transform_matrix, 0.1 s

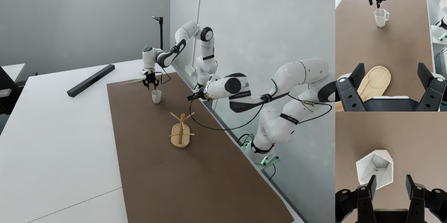R 562 -316 141, -3 0 -100, 93 -38 -3, 52. L 407 131 339, 7 -75 -66, -99 -13 4, 88. Camera 840 846 953, -25 -70 -67, -94 34 0
right matrix: 0.375 0.926 -0.030 0.562 0.927 -0.376 0.000 -0.316 -0.011 -0.027 -1.000 0.141; gripper: 0.052
left matrix: 0.121 -0.990 0.073 0.407 -0.651 -0.135 -0.747 0.131 0.749 0.043 -0.661 0.339; gripper: 0.088

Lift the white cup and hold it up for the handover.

right matrix: 0.374 0.927 -0.028 0.559 0.927 -0.374 0.003 -0.317 -0.007 -0.027 -1.000 0.141
left matrix: 0.062 -0.996 0.066 0.405 -0.619 -0.090 -0.780 0.120 0.783 0.007 -0.622 0.337
